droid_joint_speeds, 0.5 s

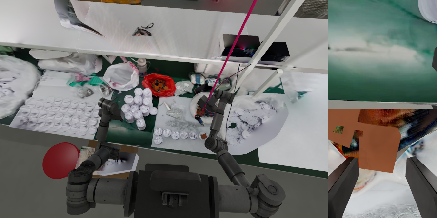R joints 149 -108 -53 -54 -34 105 29, 571 -242 49, -3 13 -99, -70 -71 -7, 36. L joints -115 -88 106 -111 -14 133 -22, 451 408 95, 0 -2 -100, -1 -100 2, 80. Camera 38 39 1289, 40 2 -92, 6 -100 1

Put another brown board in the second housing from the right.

[0.01, -0.01, 0.02, 0.02, -0.02, -0.02, 0.03, 0.56, 0.00, 0.00, 0.00, 0.00, 0.00, 0.00, 0.00, 0.00]
